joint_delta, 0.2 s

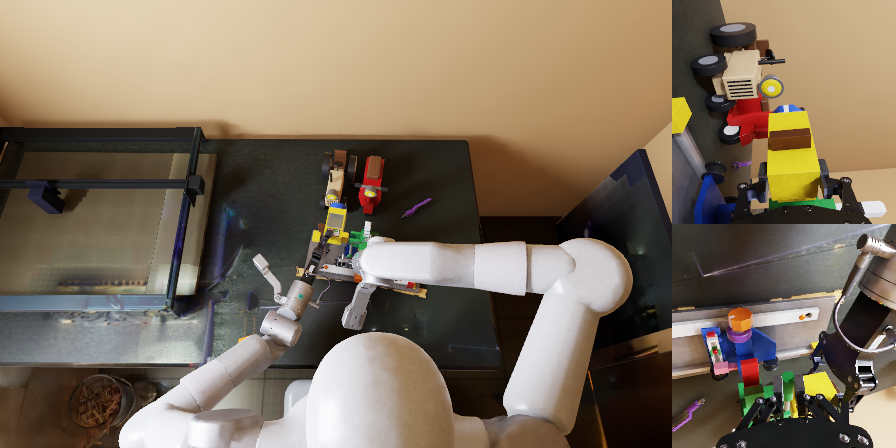R joints 101 25 -109 -108 -10 4 60, 402 20 164, 31 20 -93, 7 97 23, 11. L joints -12 38 57 -97 -129 -22 -20, 485 75 127, 90 -43 2, -2 1 100, 46. Camera 36 52 1191, 42 0 -91, 0 -100 0

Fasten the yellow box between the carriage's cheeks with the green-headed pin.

R490500500504501529496489 L500502499498502500500455
